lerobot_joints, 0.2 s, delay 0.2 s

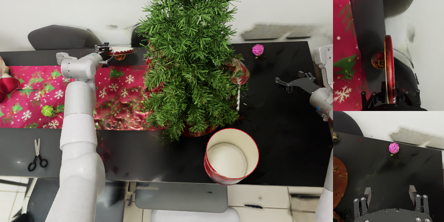R joints 14 19 12 -97 -8 53 42, 569 -321 174, 80 22 -56, 27 -96 1, 71. L joints -55 11 -3 -33 -93 14 42, 737 331 127, 74 -4 -67, 67 -4 74, 15. Camera 156 -2 856, 40 11 -91, 3 -99 -11
{"right_j1.pos": 14.2, "right_j2.pos": 18.8, "right_j3.pos": 12.3, "right_j4.pos": -97.1, "right_j5.pos": -7.8, "right_j6.pos": 53.0, "right_j7.pos": 42.3, "right_grip.pos": 100, "left_j1.pos": -55.4, "left_j2.pos": 11.1, "left_j3.pos": -3.4, "left_j4.pos": -33.4, "left_j5.pos": -93.2, "left_j6.pos": 14.5, "left_j7.pos": 41.6, "left_grip.pos": 21}

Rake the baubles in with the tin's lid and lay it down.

{"right_j1.pos": 14.2, "right_j2.pos": 18.8, "right_j3.pos": 12.3, "right_j4.pos": -97.1, "right_j5.pos": -7.8, "right_j6.pos": 53.0, "right_j7.pos": 42.3, "right_grip.pos": 100, "left_j1.pos": -55.2, "left_j2.pos": 11.1, "left_j3.pos": -4.4, "left_j4.pos": -40.9, "left_j5.pos": -94.4, "left_j6.pos": 14.6, "left_j7.pos": 57.5, "left_grip.pos": 0}
